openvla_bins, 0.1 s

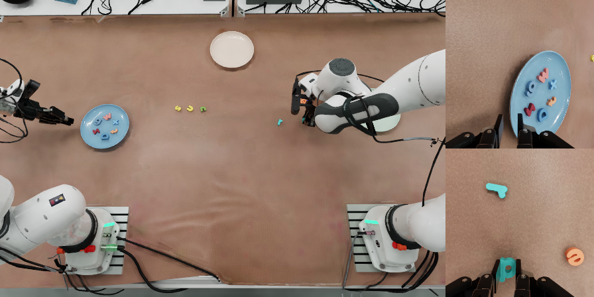R 340 -119 1088, 0 32 95, 15 -94 32, 23. L -613 -107 1060, 65 25 72, 76 -22 -62, 21. Camera 1027, -1 -32 -95

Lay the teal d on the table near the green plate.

128 128 128 128 128 128 94 128 128 128 128 128 128 62
